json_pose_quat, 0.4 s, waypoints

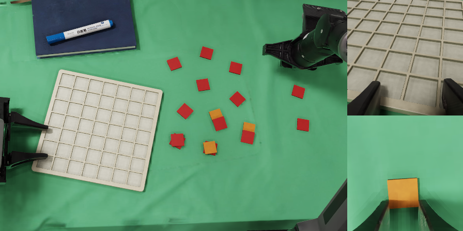R 407 -380 13, 22 -2 -98, -12 -99 -1, 24. L 226 146 16, 3 -93 -36, -100 -3 1, 50. Camera 2 -6 865, 31 -12 -94, -4 -99 11
{"right": {"position": [0.407, -0.380, 0.013], "rotation": [0.003, 0.992, -0.058, 0.109], "gripper": 0.024}, "left": {"position": [0.226, 0.146, 0.016], "rotation": [0.396, 0.595, -0.571, 0.404], "gripper": 0.050}}

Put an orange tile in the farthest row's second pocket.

{"right": {"position": [0.404, -0.369, 0.031], "rotation": [0.003, 0.993, -0.057, 0.102], "gripper": 0.013}, "left": {"position": [0.228, 0.159, -0.011], "rotation": [0.364, 0.620, -0.589, 0.369]}}
